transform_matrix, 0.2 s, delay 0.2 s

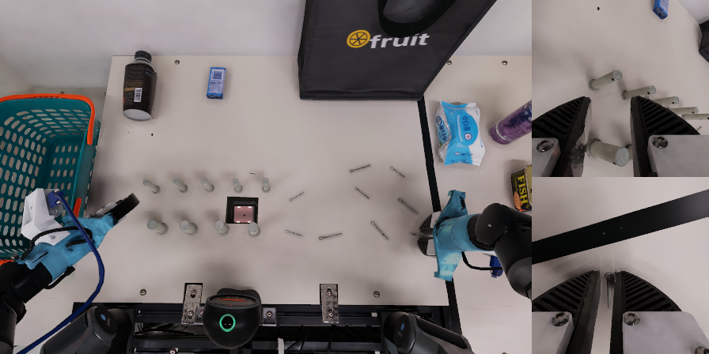R 183 -354 13, 9 -2 -100, -96 26 -9, 12. L 231 254 95, 69 -35 -64, 15 -79 60, 32. Camera 107 -24 691, 29 1 -96, 1 -100 -1
right matrix: -0.262 -0.961 0.086 0.183 -0.965 0.262 -0.017 -0.354 -0.006 -0.087 -0.996 0.013; gripper: 0.012
left matrix: 0.711 0.152 0.687 0.231 0.508 -0.786 -0.351 0.254 0.487 0.599 -0.636 0.095; gripper: 0.032

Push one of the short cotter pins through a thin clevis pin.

right matrix: -0.259 -0.964 0.065 0.182 -0.966 0.260 -0.003 -0.348 -0.014 -0.064 -0.998 0.026; gripper: 0.002
left matrix: 0.710 0.153 0.687 0.231 0.508 -0.787 -0.351 0.254 0.487 0.598 -0.636 0.095; gripper: 0.033
